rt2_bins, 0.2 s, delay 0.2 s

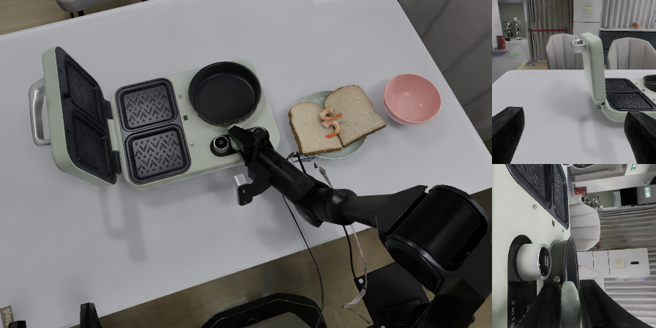R 437 -68 100, 87 46 -20, 23 -2 97, 12. L 184 284 193, 100 -5 -4, -5 -100 -2, 83. Camera 139 1 760, 33 -10 -94, -28 -96 0

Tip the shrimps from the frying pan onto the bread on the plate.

0 128 128 128 127 128 128 112 128 128 128 128 128 128 0
